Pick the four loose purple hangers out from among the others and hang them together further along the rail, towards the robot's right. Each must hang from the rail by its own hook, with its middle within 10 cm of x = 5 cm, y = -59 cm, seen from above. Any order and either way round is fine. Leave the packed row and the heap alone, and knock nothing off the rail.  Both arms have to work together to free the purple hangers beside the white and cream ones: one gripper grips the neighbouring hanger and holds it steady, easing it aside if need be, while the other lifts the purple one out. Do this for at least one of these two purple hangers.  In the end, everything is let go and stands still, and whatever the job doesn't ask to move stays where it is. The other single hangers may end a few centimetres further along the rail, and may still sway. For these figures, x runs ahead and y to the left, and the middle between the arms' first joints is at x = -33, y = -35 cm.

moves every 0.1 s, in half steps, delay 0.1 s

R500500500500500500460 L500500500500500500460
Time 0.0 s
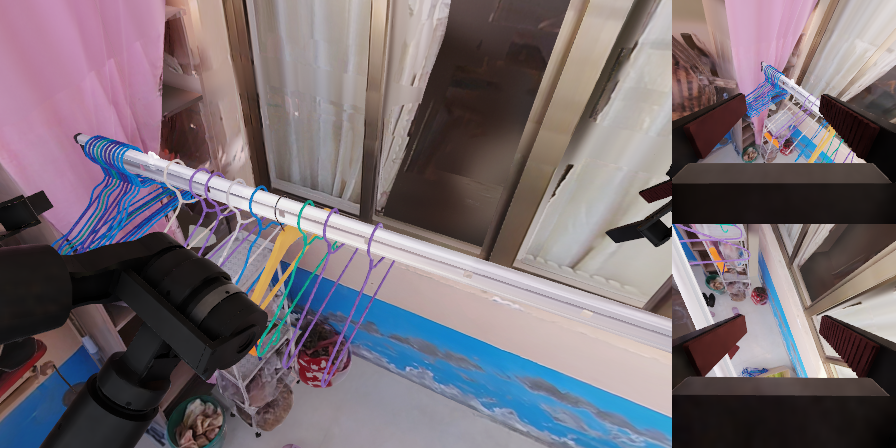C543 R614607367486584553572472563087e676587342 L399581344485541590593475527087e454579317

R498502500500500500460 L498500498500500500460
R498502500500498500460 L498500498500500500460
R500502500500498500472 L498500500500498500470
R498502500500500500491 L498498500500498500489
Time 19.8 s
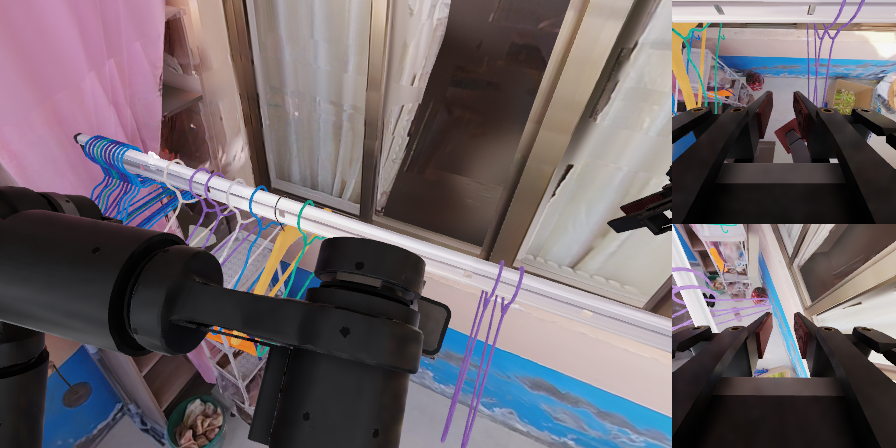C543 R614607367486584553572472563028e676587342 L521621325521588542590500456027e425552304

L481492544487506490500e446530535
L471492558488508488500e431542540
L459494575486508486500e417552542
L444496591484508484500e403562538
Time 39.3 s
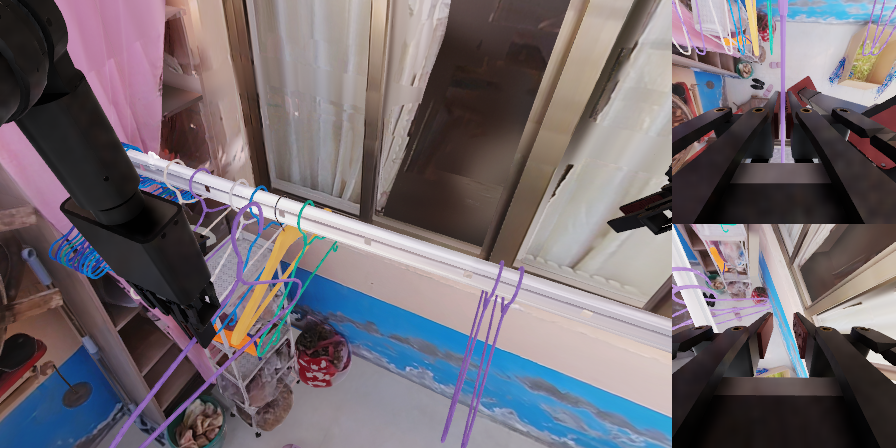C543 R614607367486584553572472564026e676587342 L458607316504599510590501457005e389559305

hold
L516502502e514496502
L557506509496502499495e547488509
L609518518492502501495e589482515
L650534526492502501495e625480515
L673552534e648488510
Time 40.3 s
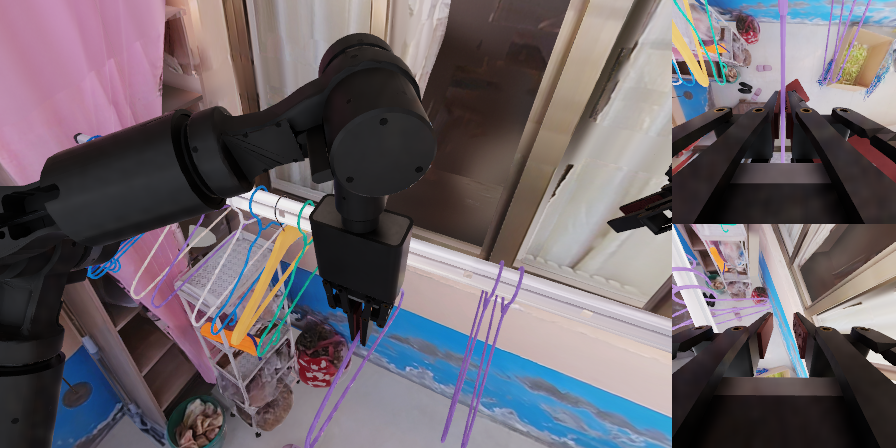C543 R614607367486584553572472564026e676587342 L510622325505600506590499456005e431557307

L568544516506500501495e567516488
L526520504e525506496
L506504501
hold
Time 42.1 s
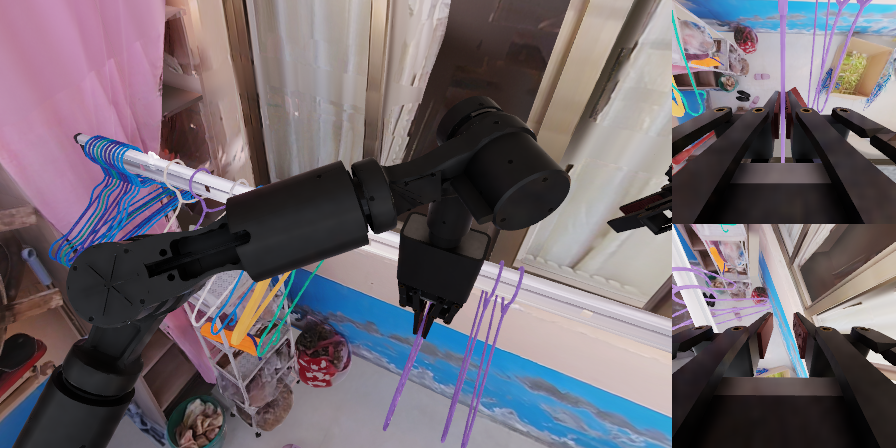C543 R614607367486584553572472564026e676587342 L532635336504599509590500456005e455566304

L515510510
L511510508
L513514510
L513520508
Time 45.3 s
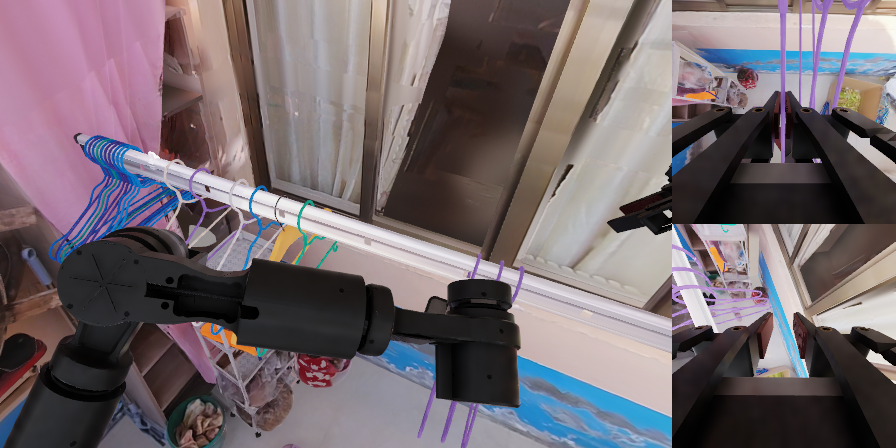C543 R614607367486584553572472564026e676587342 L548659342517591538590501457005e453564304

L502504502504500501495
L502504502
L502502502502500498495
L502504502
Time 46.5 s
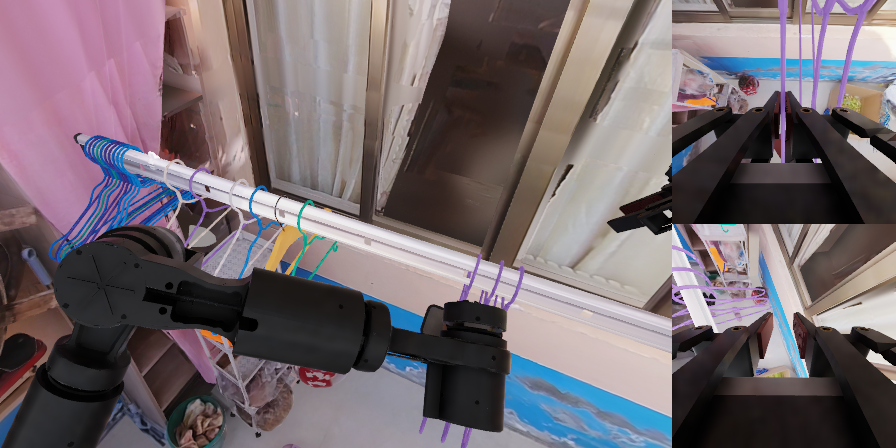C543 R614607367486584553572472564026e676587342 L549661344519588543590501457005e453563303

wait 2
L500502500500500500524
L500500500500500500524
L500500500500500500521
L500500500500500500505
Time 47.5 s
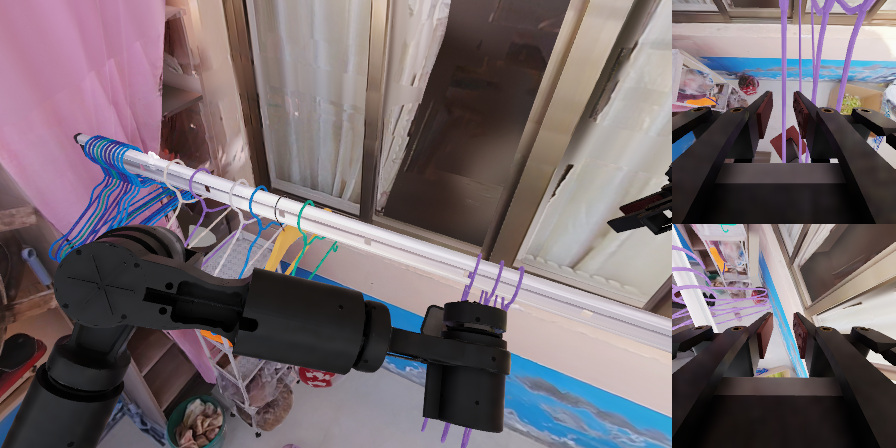C543 R614607367486584553572472564026e676587342 L549661344519588543590501457027e453563303

L485456478
L476442474
L470434471
L460428472
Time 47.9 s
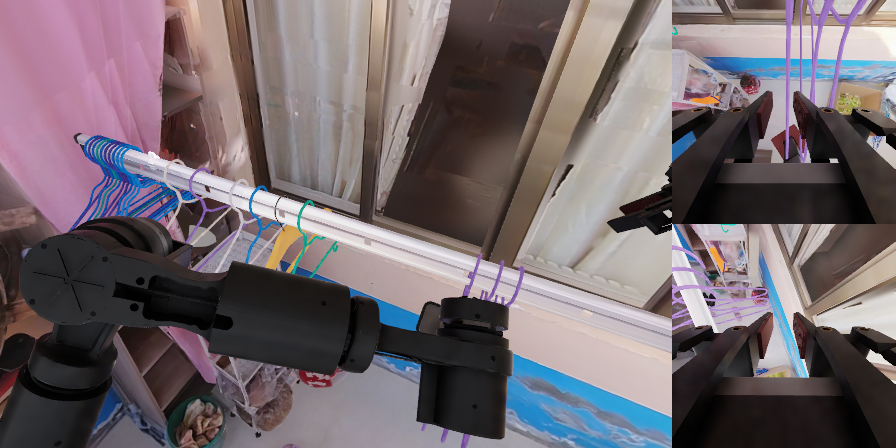C543 R614607367486584553572472564026e676587342 L545653340519588544590502457027e449558301

L450426470
L440426471
L431424472
L425426475
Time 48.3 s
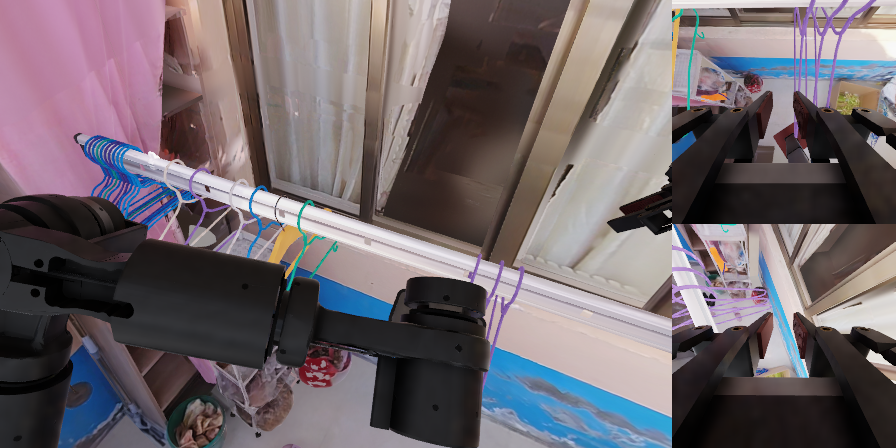C543 R614607367486584553572472564026e676587342 L534638334519588544590502457027e437551299

L421430476
L420436480
L424442483
L457466492
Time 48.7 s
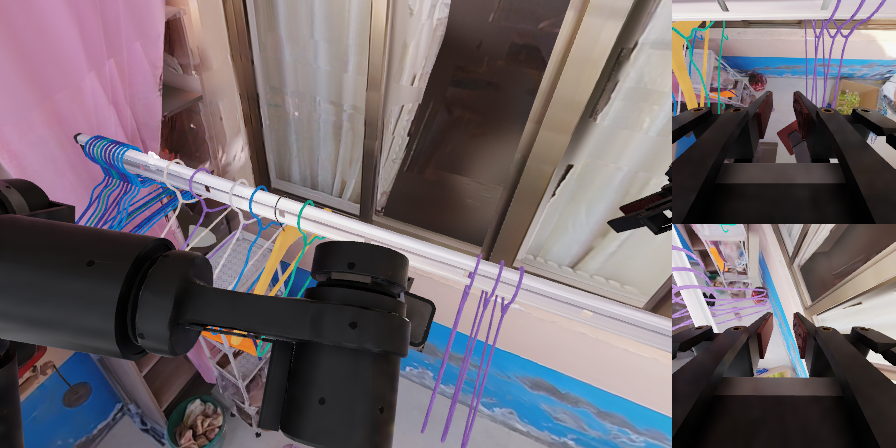C543 R614607367486584553572472564026e676587342 L517625329519588544590502457027e422546297

L488488498
hold
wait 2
L500500502498500500500e495504503
L499496510496504497500e486510514
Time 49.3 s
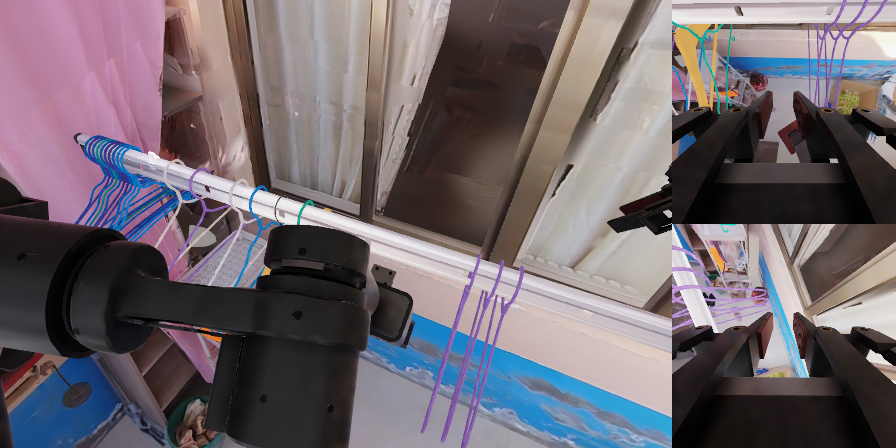C543 R614607367486584553572472564026e676587342 L513621328519588544590502457027e416546297

L497494522493506493500e472520526
L493490535489508490500e458530536
L484488550488510488500e447542543
L474488565486510486500e437552545
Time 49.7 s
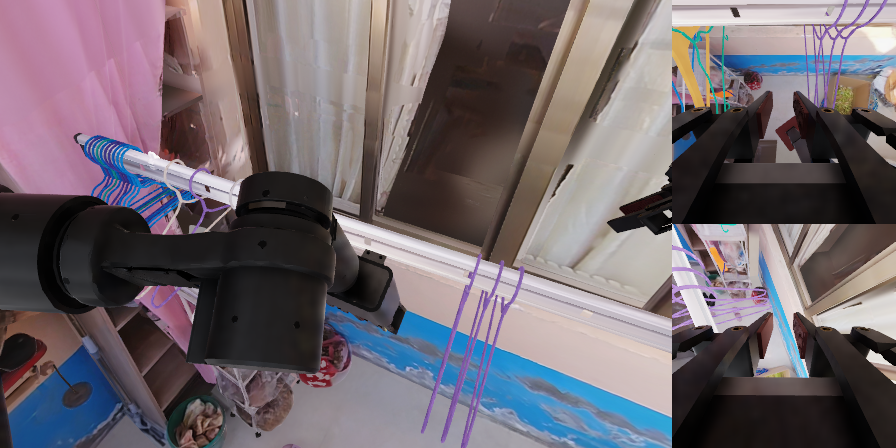C543 R614607367486584553572472564026e676587342 L512621333525589537587496451027e410550302

L462490579486510484500e427562546
L446494593487508482500e417570540
L428500607489506480500e408578533
L406508615493502479500e404584522
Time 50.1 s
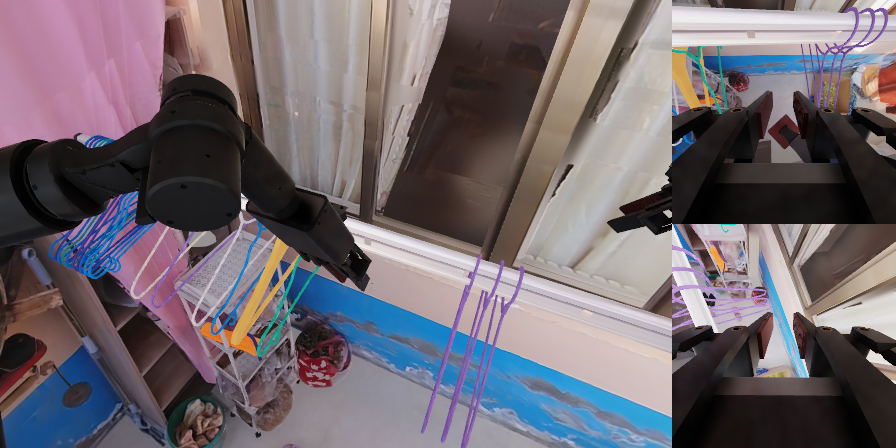C543 R614607367486584553572472564026e676587342 L503618350538589526581482444027e394563310

L385520620495500481500e400586509
L362532623496498483500e402586496
L343542618500492486500e404580482
L328550608502490488500e405576470
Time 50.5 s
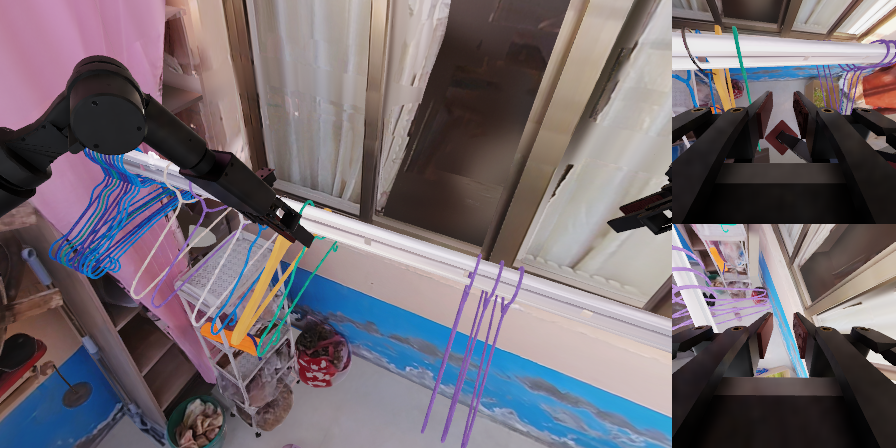C543 R614607367486584553572472564026e676587342 L479622375550583524576471442027e375580312

L318556592503490492500e413566459
L317558576505488497500e422556452
L319558560506488499500e431548447
L332554542506488501500e441538447
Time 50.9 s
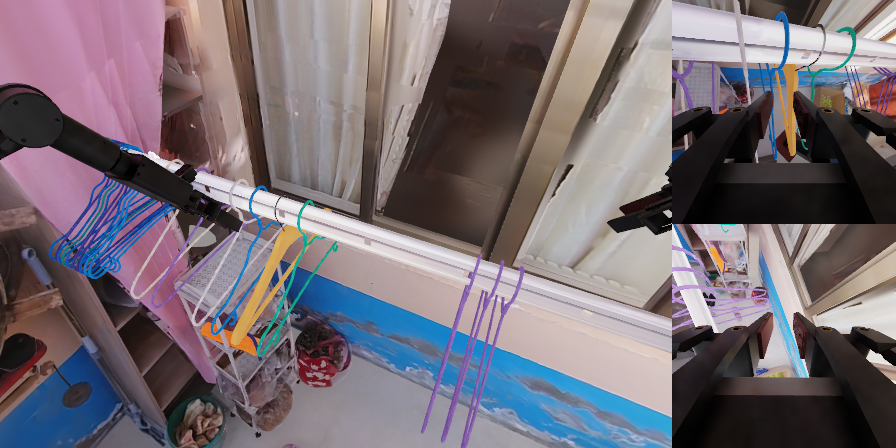C543 R614607367486584553572472564026e676587342 L444633393552580530578471444027e358593304

L349546526506488503500e453528451
L374536516503492505500e464518458
L408528509501494504500e476510470
L445516504e485506482
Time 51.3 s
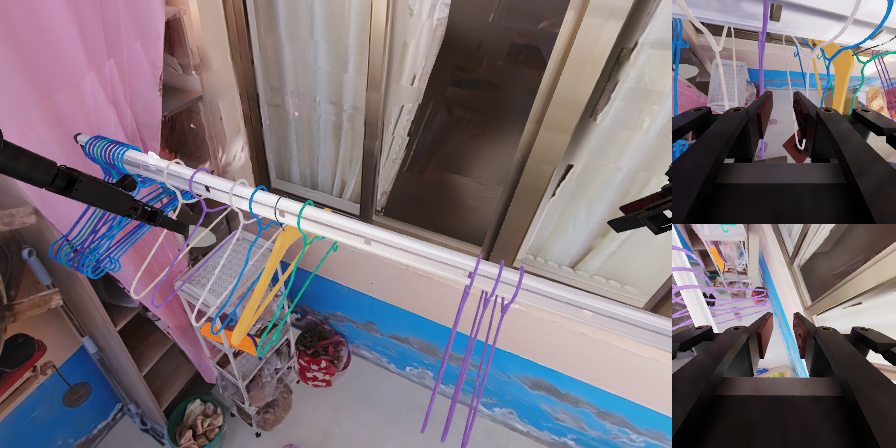C543 R614607367486584553572472564026e676587342 L415641399548580537582475448027e349598296

L478506501e493504491
L494502499
hold
hold
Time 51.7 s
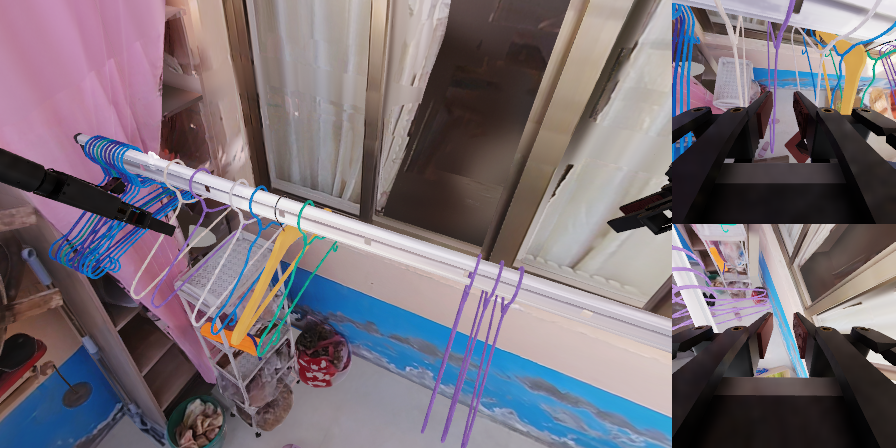C543 R614607367486584553572472564026e676587342 L411643399547580538582476449027e348598294

hold
L501510506501498504500e502498502
L509536520500496514500e510490512
L518564531500496524500e524480526
L523578534502496531500e532472531
L522574532504498531500e534470531
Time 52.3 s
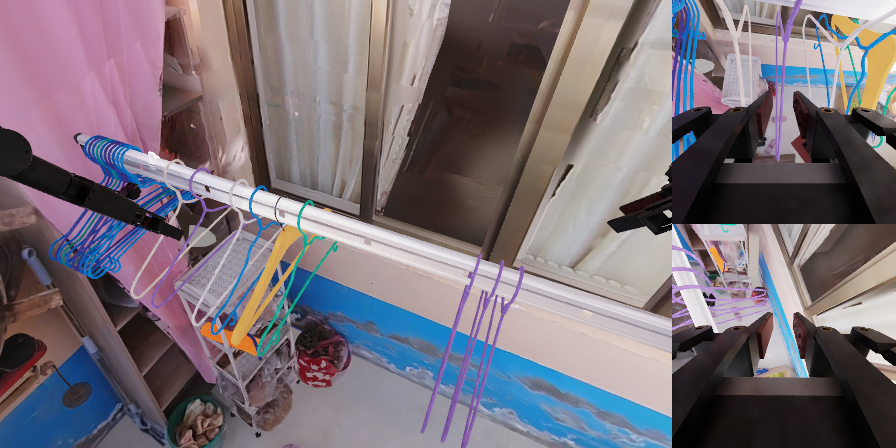C543 R614607367486584553572472564026e676587342 L412651404536584540587485452027e350596297

L515564524504500527500e531474525
L510536514504500517500e520482515
L505514505501500506500e509492505
hold
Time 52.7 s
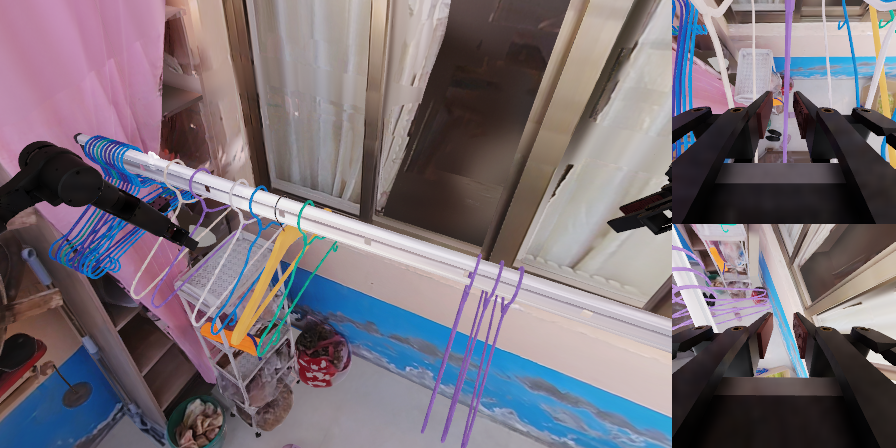C543 R614607367486584553572472564026e676587342 L415662408522588542588500453027e355592301

hold
hold
hold
L500500502500500500472
L500500500500502500472
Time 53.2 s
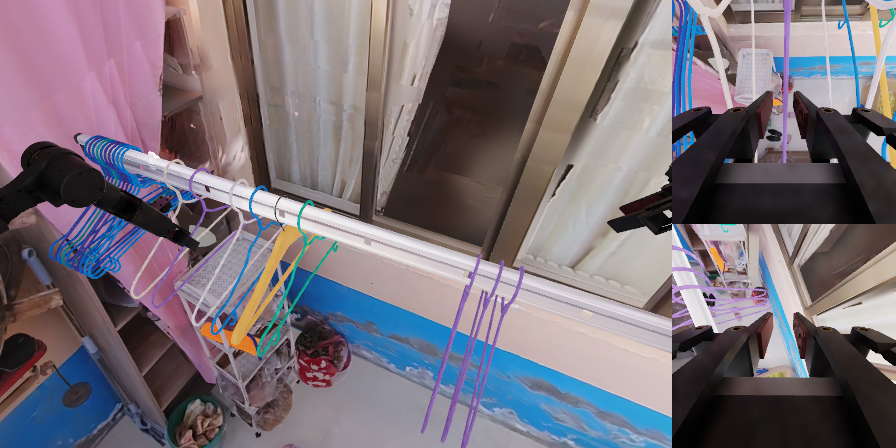C543 R614607367486584553572472564026e676587342 L415662408522588542588500453022e356591301

L500500500500500500483
L498500500500500500495
L500500500500500500496
L500500500500500500496
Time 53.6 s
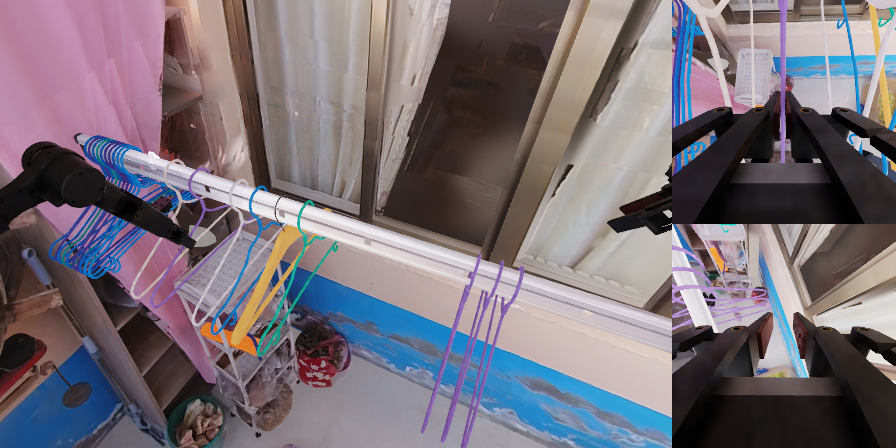C543 R614607367486584553572472564026e676587342 L416662408522588542588500453005e356591302

L497490493495500503495
L494478485489498504495
L493466479482496510495
L492460474478496513495
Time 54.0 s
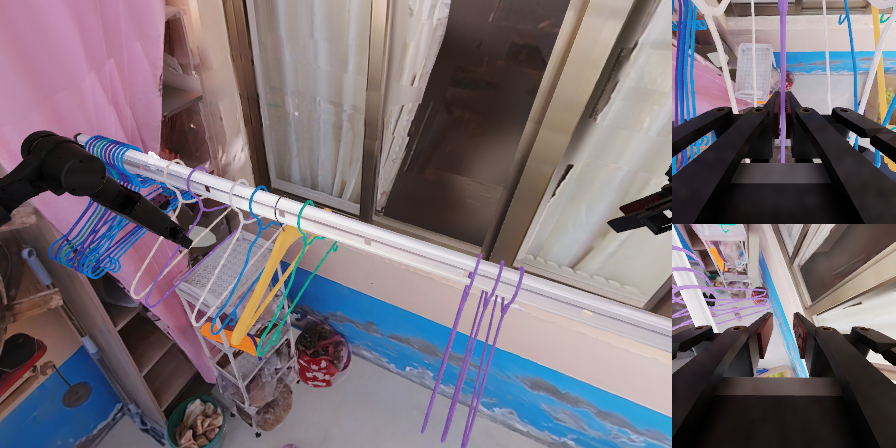C543 R614607367486584553572472564026e676587342 L414660406519591537589500454005e359589304

L495452477474498512495
L497448481472498514495
L500444484474496512495
L504444486476496513495
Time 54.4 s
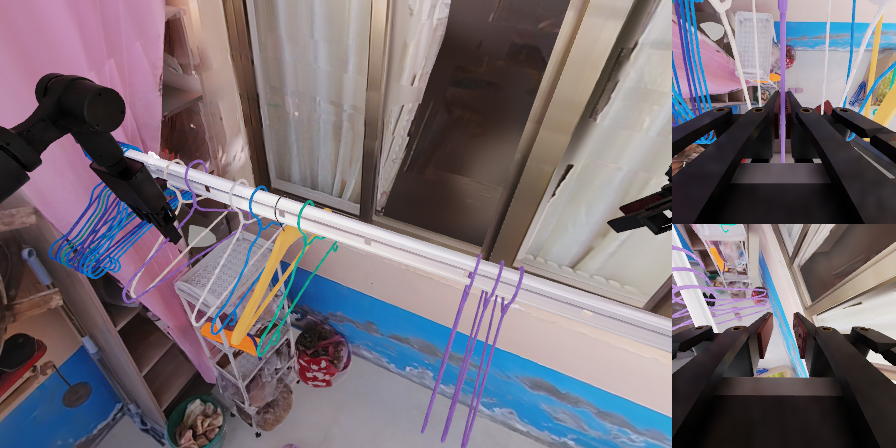C543 R614607367486584553572472564026e676587342 L412650401509598519590500455005e375582313

L505454495487498508495
L504464503
L502474498
L499478496
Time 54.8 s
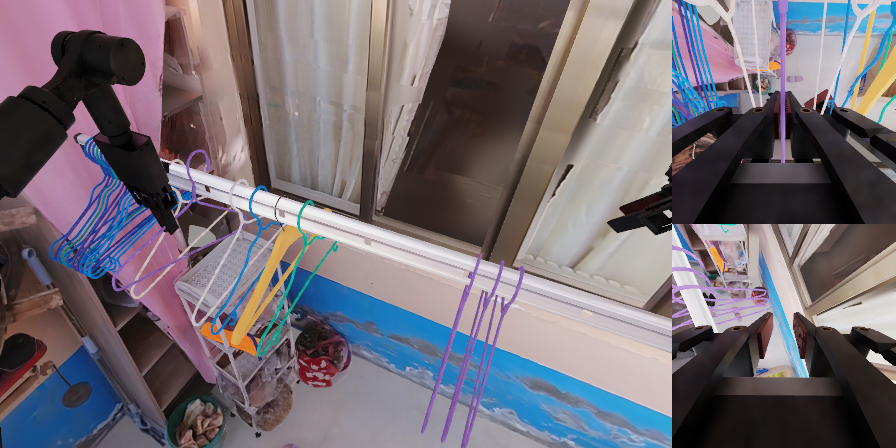C543 R614607367486584553572472564026e676587342 L413642400505599510590500456005e390578319

L495480491
L494482487
L492484483
L489486478
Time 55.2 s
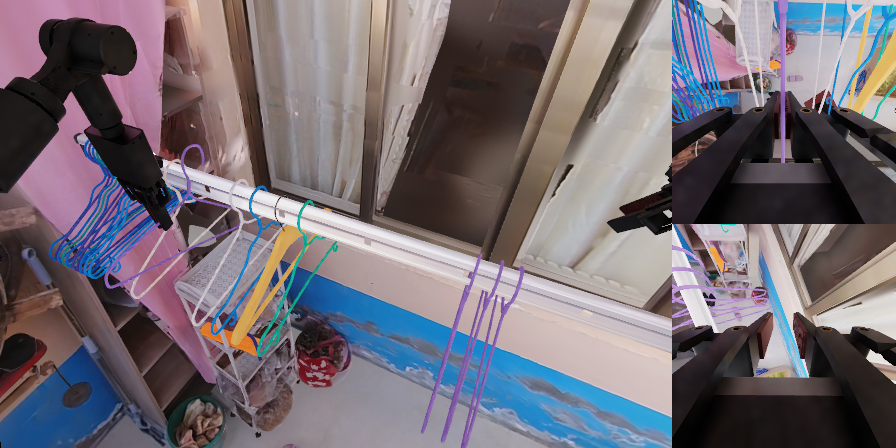C543 R614607367486584553572472564026e676587342 L411638398504599510590501457005e389576317

L492490487
L490486482
L486478470
L480470461
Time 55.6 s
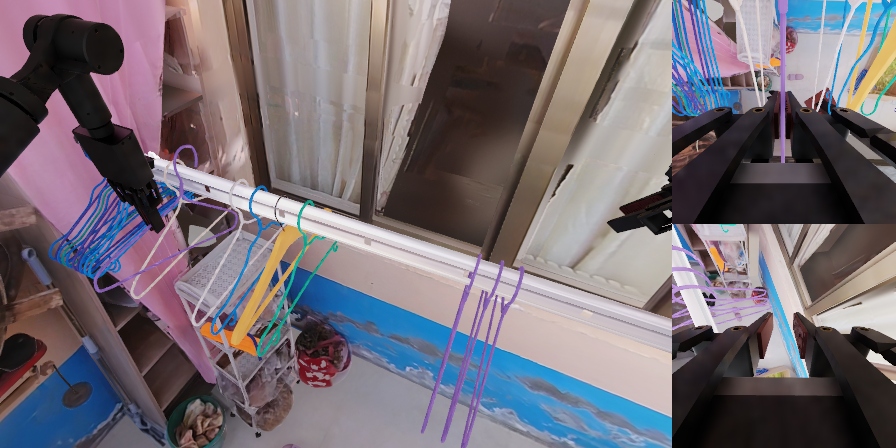C543 R614607367486584553572472564026e676587342 L409635393504599510590501457005e384575315

L476466456
L475458448
L472452441
L468446433
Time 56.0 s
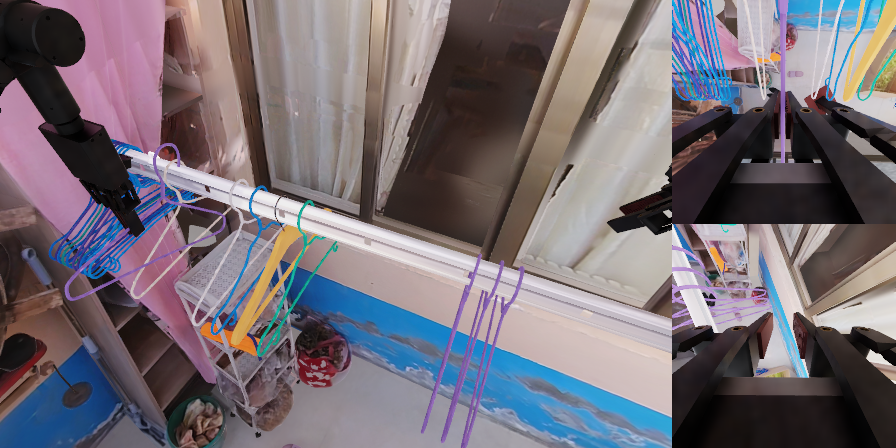C543 R614607367486584553572472563026e676587342 L404628383504599510590501457005e376573308

L464442428
L462440426
L463438424
L466442428
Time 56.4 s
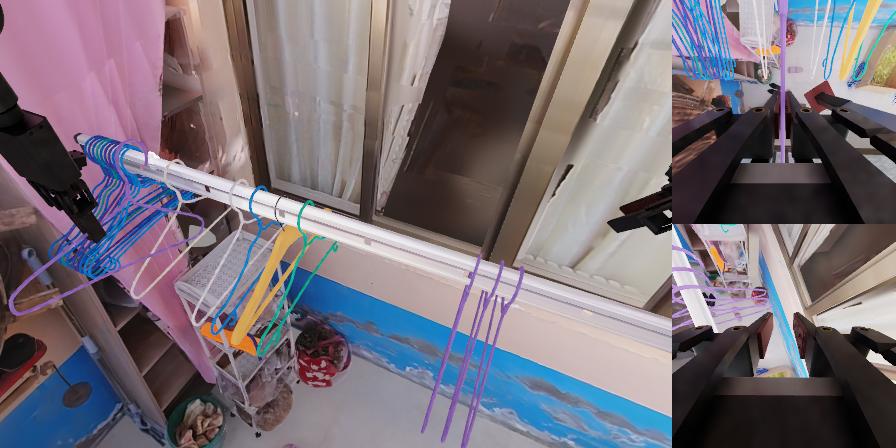C543 R614607367486584553572472563026e676587342 L397616367504599509590501457005e367571301

L469448435
L475458448
L480466461
L486478474
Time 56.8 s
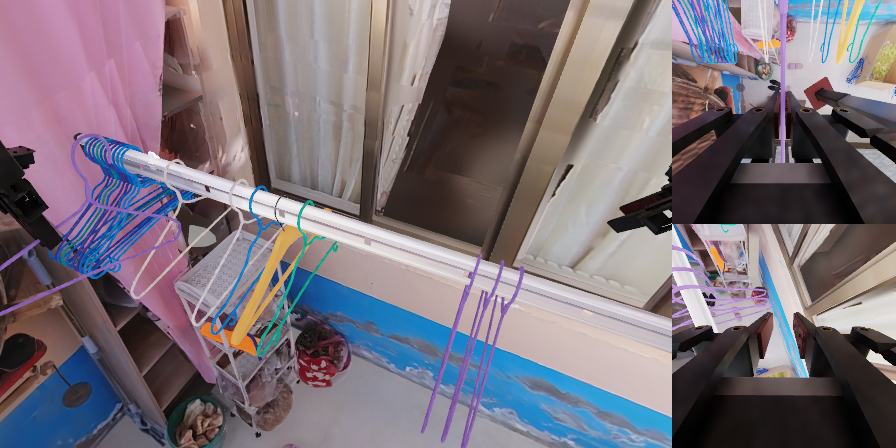C543 R614607367486584553572472563026e676587342 L391606355504599510590501457005e363570295

L492486483
L497492491
L498498498
hold
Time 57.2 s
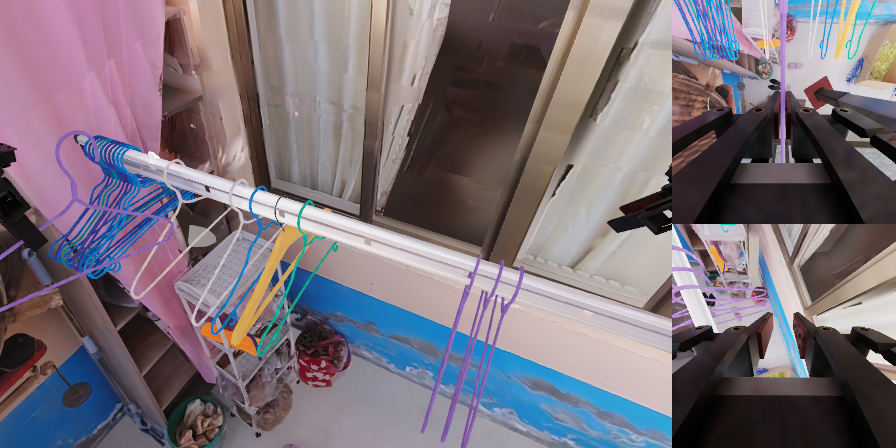C543 R614607367486584553572472563026e676587342 L389603352504599510590501457005e362569294

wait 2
L508498499e502498502
L530494500e509494505
L557490498504500499495e515490508
L586486495e523486511
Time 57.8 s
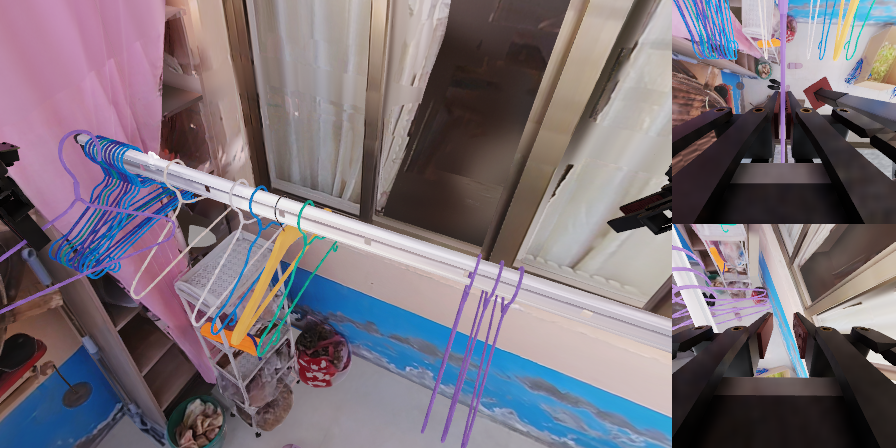C543 R614607367486584553572472563026e676587342 L393602351504599510591501458005e363568294

L607486486504502499495e532482517
L625488476504504499495e538482520
L633494463e541480520
L635500447502504500495e545480521
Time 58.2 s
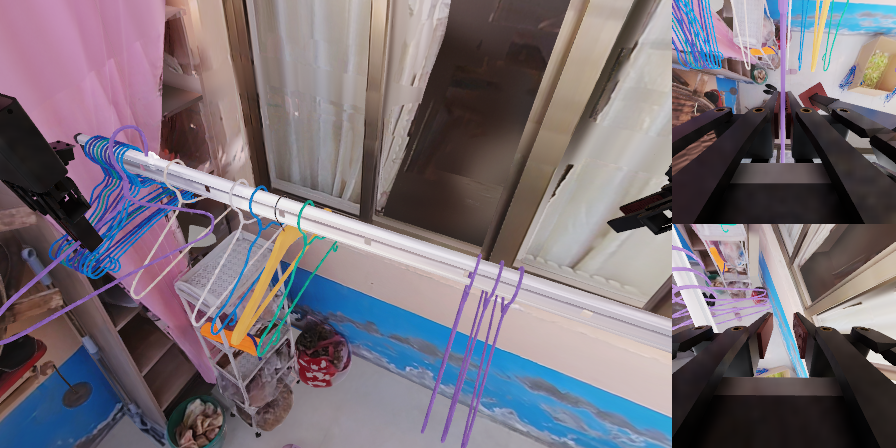C543 R614607367486584553572472563026e676587342 L416600347505599513591501459005e369565298

L631506435e547482521
L622514425e547484521
L609520419498504502495e548486519
L591522416496504501495e546488517
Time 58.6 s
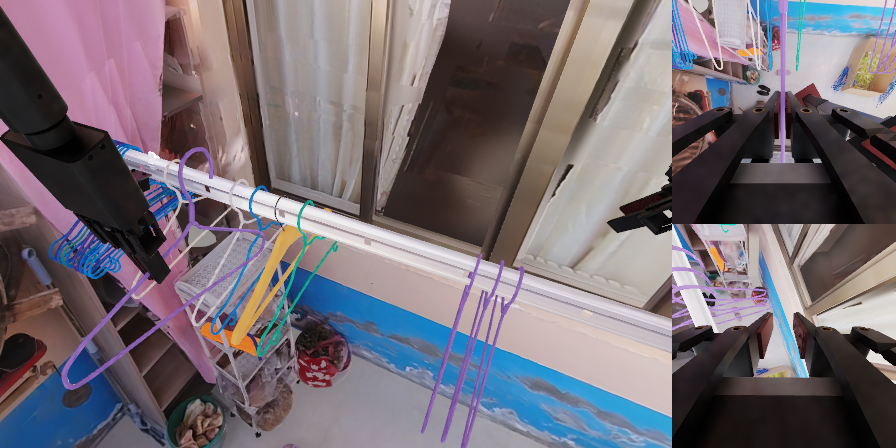C543 R614607367486584553572472563026e676587342 L442602333506599514591501459005e379561302

L575524420495504503495e542490516
L555522431495504503495e534492513
L536518449e525496510
L521512471498502502495e515498506
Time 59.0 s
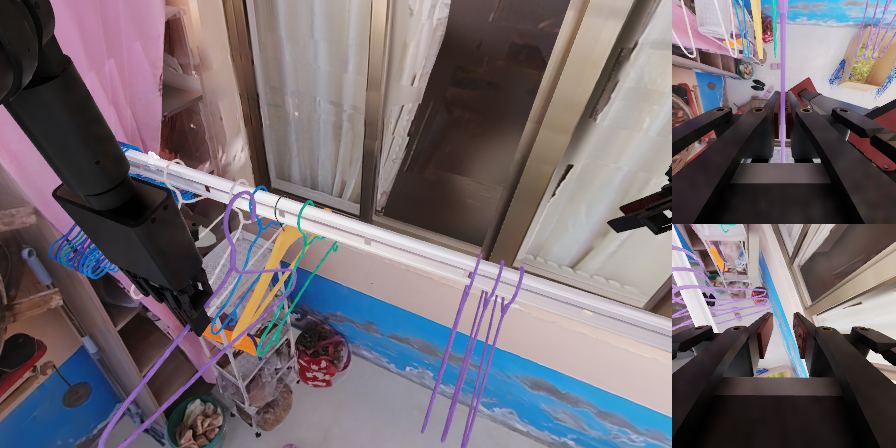C543 R614607367486584553572472563026e676587342 L457606318504599511591501458005e387559305

L508504489e506498501
hold
hold
hold
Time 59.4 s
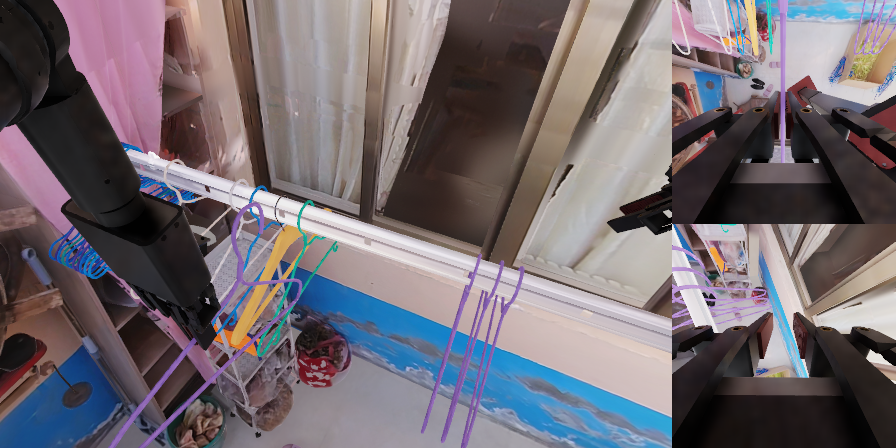C543 R614607367486584553572472563026e676587342 L458607315504599510590501457005e389559305

hold
L516502502e512498502
L557506509496500499495e543490508
L609516518492500499495e587482515
L650532526492500499495e623482514
L673548534e648486510
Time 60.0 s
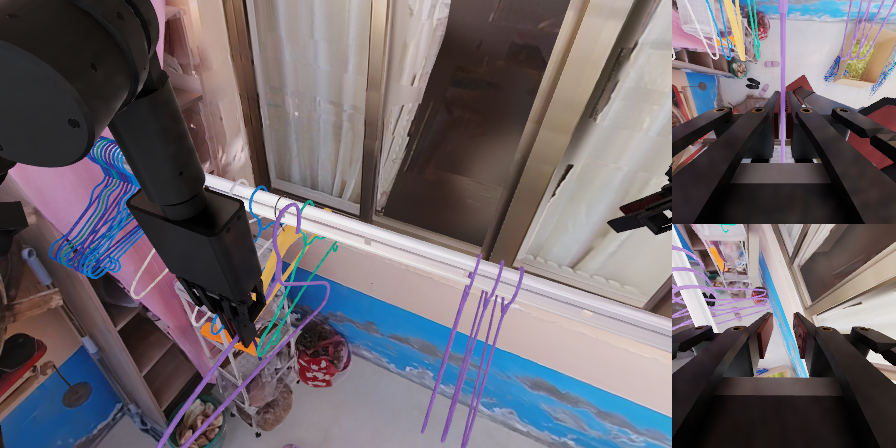C543 R614607367486584553572472563026e676587342 L475609317505600506590498456005e401557307

L681564537e663496502
L670574537502498502495e659508491
L649576534506500503495e644518485
L613564529508500503495e612520482
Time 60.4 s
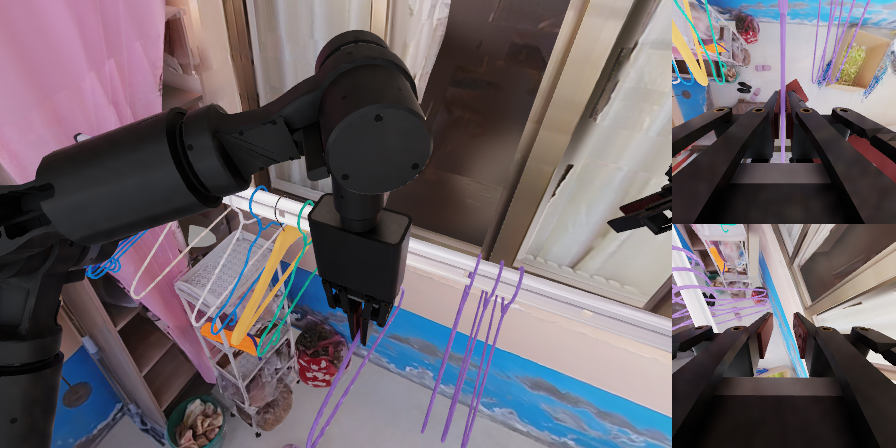C543 R614607367486584553572472563026e676587342 L511622325506600506590498457005e430556307

L570542516506500503495e571516486
L528518504e529508494
L504504501
hold
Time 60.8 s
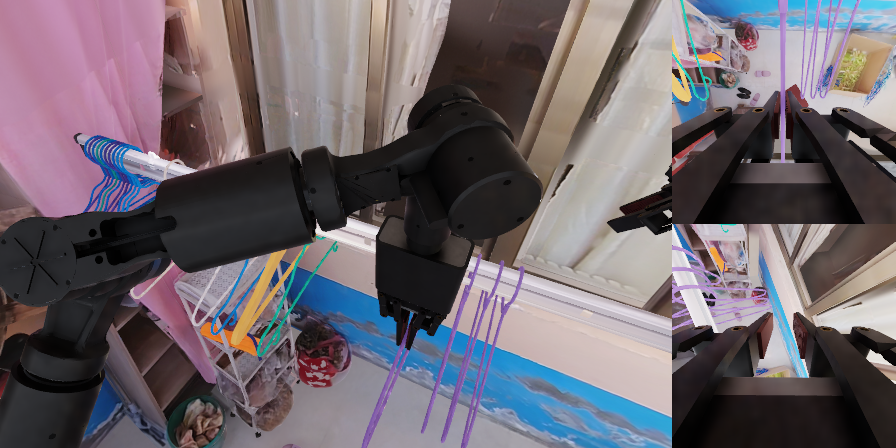C543 R614607367486584553572472563026e676587342 L524629328504599509590500456005e444559305

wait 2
L507504509
L513510518
L515514522
L515514520
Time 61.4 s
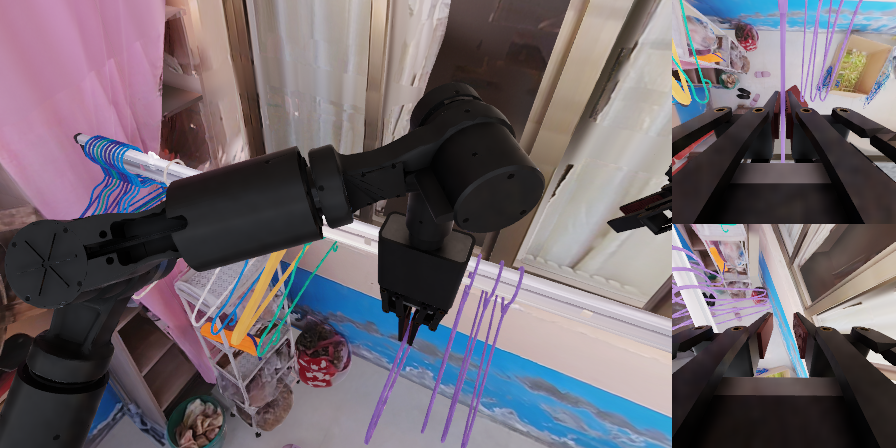C543 R614607367486584553572472563026e676587342 L525630331505599509590500456005e446560305

L515514520
L510510514
L510512514
L513514518
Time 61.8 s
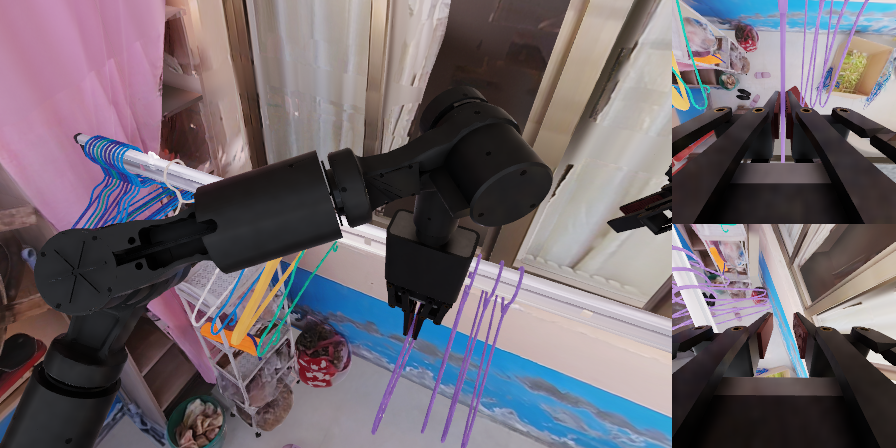C543 R614607367486584553572472563026e676587342 L527632334504600509590500457005e450563305

L513516518
L510512512
L510510514
L513512518
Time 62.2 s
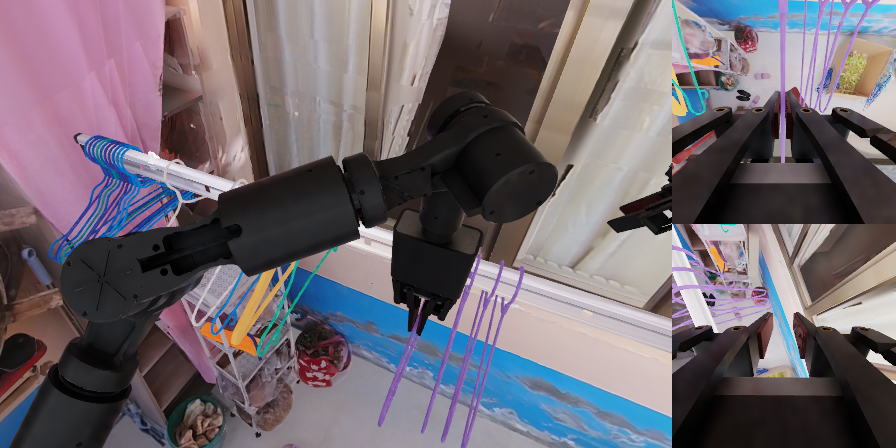C543 R614607367486584553572472563026e676587342 L530635338504600509590500456005e453566305

L510510512
L507512507
L508514511
L509518509
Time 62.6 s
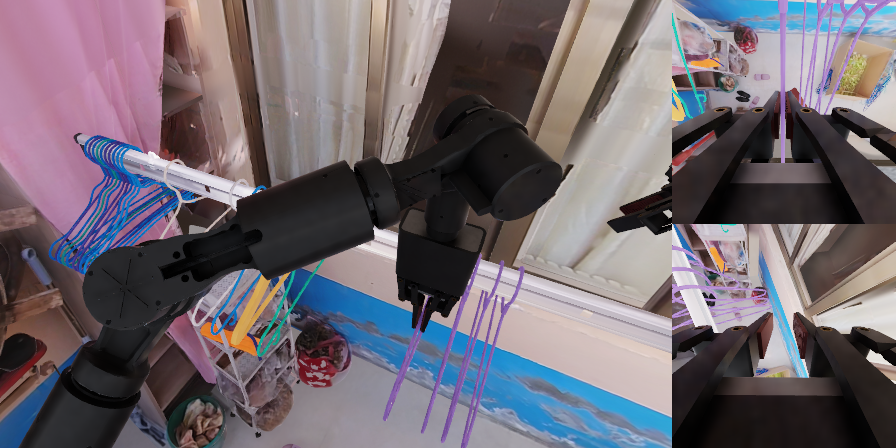C543 R614607367486584553572472563026e676587342 L532637340504600509590500457005e456568305

L507522505
L506526501
L504528499
L502516498
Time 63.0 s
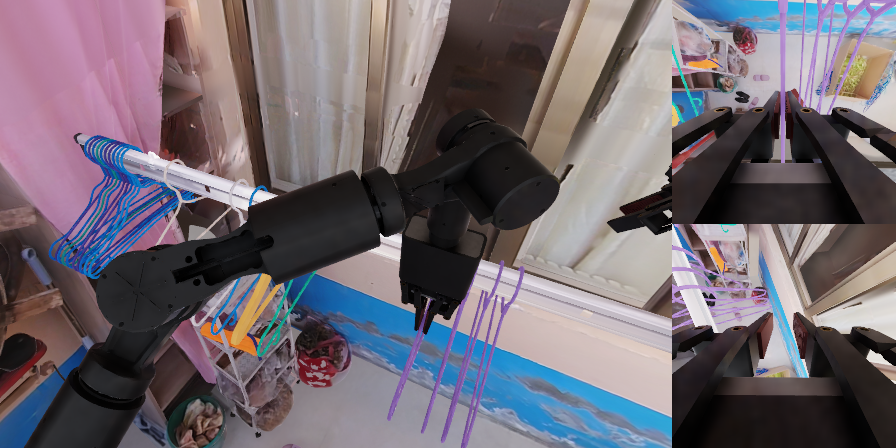C543 R614607367486584553572472563026e676587342 L534642341505600509590500457005e457570306

L504516503507498497495
L507524505513498494495
L506526503513502494495
L506526503513502496495
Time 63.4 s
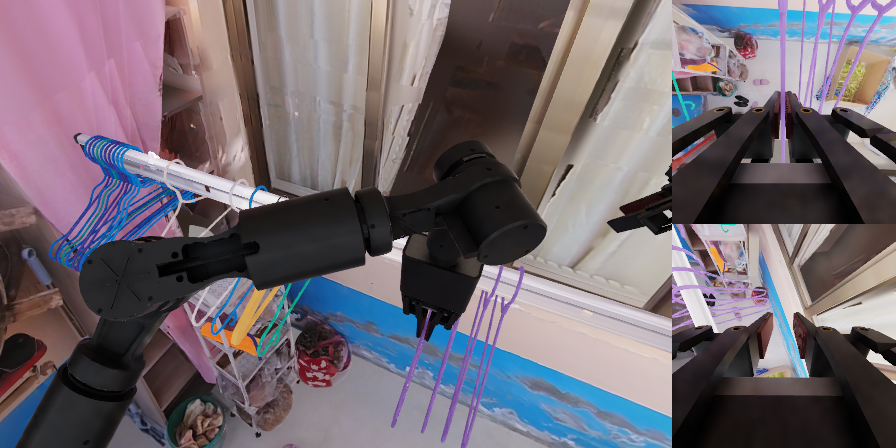C543 R614607367486584553572472563026e676587342 L535647342507599514591500458005e453569308

L504516503507502497495
L503514505507502497495
L507520507511500494495
L507520507513500494495
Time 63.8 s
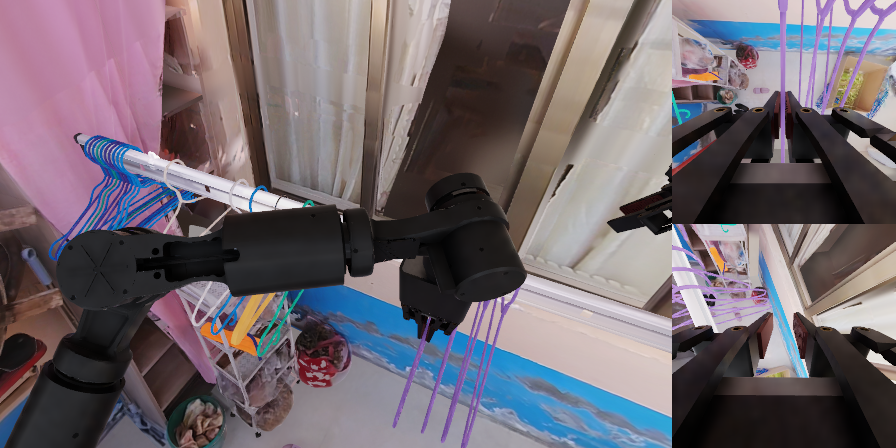C543 R614607367486584553572472563026e676587342 L537650343511597522591499458005e449567309

L505518505511502496495
L505516505511502496495
L504512503507500497495
L503510505506500499495
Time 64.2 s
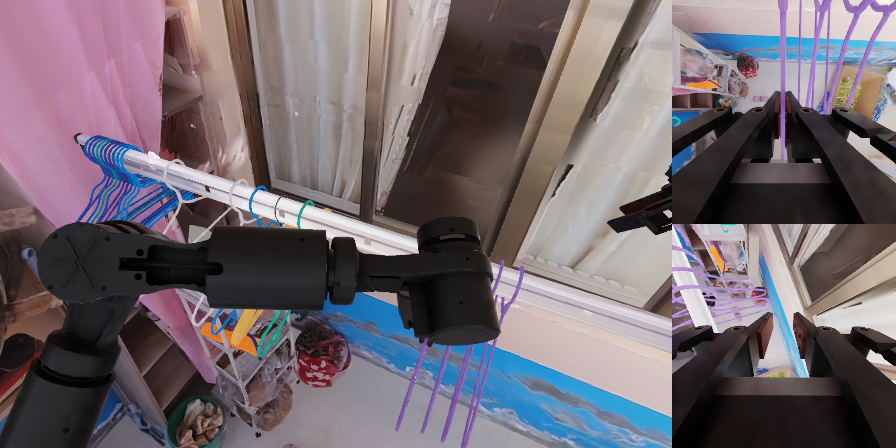C543 R614607367486584553572472563026e676587342 L538655343514595529590500457005e445566310

L505510507507500497495
L505510507507500497495
L503510507506500499495
L503508507506502499495
